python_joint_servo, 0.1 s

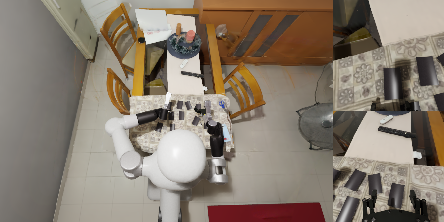R joints -6 21 0 -125 29 61 -9, 462 -216 138, 79 15 -59, 18 -98 0, 69. L joints -66 30 91 -96 -122 22 64, 462 60 44, 45 -7 -89, -17 -99 -1, 63. Camera 40 51 1278, 31 1 -95, 5 -100 1
right.servo_j([-0.109, 0.371, -0.004, -2.184, 0.509, 1.067, -0.159])
right.gripper.move(0.069)
left.servo_j([-1.157, 0.518, 1.592, -1.680, -2.123, 0.376, 1.116])
left.gripper.move(0.063)

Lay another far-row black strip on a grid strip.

left.servo_j([-1.176, 0.428, 1.582, -1.527, -2.124, 0.408, 1.071])
left.gripper.move(0.064)
